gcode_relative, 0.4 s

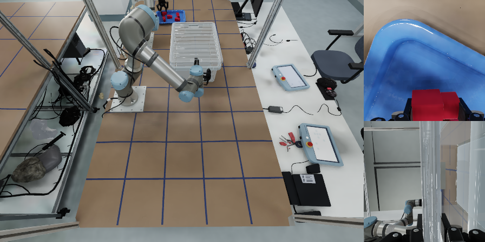R 520 -186 216, 1 100 -5, 0 -5 -100, 23. L 216 813 40, 12 -21 -97, 86 51 0, 56. Camera 424 -1124 1007, -1 48 -87, 100 0 -1

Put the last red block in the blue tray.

T1 G91 G1 X0.0 Y0.0 Z0.0 A0.0 B0.0 C0.0 S0.4
T2 G91 G1 X0.1 Y0.7 Z0.1 A0.0 B0.0 C0.0 S15.6
